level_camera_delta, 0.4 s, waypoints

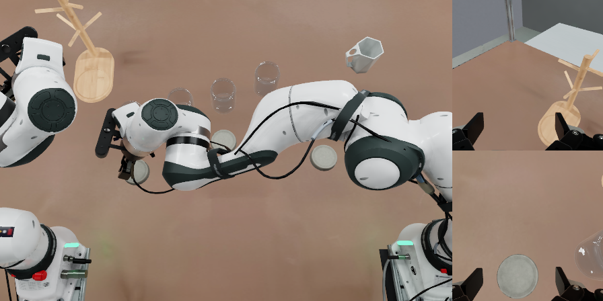R -299 928 336, -46 89 8, 15 -1 99, 89. L -468 678 465, -54 57 62, 75 0 66, 89. Camera 1042, -1 93 36, 100 1 0

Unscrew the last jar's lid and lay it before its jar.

R559425496498499495500 L501501500500500500500
